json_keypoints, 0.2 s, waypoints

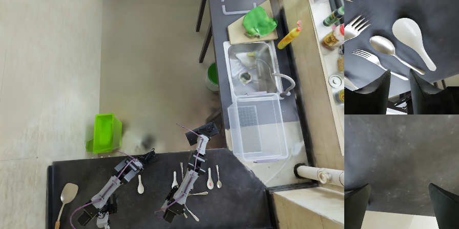R 125 -477 131, 28 -4 -96, -20 -98 -2, 86. L 249 -71 83, -3 1 -100, -85 -52 2, 27. Camera -5 -1 1348, -16 7 -99, 41 91 0
{"right": {"points": [91.7, -472.6, 246.1, 135.3, -424.9, 131.9, 114.1, -528.8, 129.7]}, "left": {"points": [253.1, -72.4, 203.4, 228.7, -83.4, 84.0, 269.2, -58.7, 82.9]}}

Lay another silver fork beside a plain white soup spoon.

{"right": {"points": [91.5, -475.6, 248.0, 135.3, -427.6, 133.9, 114.4, -532.3, 131.7]}, "left": {"points": [278.2, -69.7, 205.5, 256.0, -75.1, 85.3, 301.3, -61.3, 85.7]}}
